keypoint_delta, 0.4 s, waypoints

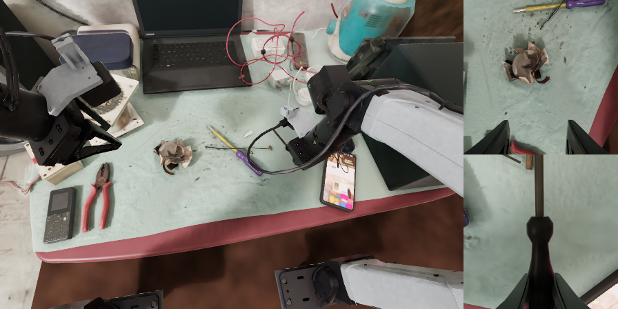R 196 454 229, -4 99 11, 87 -2 49, 16. L -183 297 184, 42 85 31, 62 -1 -79, 41. Camera 533, 6 89 46, 100 -6 0

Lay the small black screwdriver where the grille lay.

R533510606505499499470500492 L500500500497500503503500496
